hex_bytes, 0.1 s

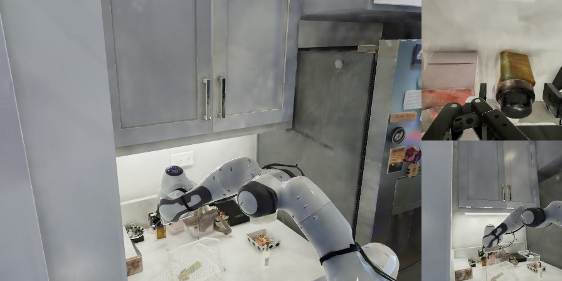R -217 791 1288, -22 91 35, -84 1 -54, 68. Camera 851, 0 30 96, 100 0 0

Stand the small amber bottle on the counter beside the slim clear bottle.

8047FC801800800800AFE
